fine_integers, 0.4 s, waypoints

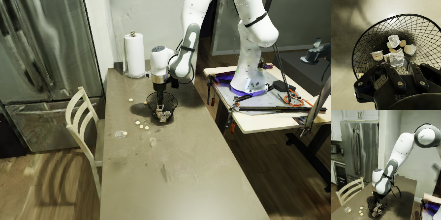R 522 45 81, -1 2 -100, 14 99 2, 39. Camera 658 1011 823, -13 -77 -62, -99 17 0
52225,4460,8134,-2187,-31213,-297,3916

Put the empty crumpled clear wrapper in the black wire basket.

52436,4740,6311,-2346,-31285,-17,0
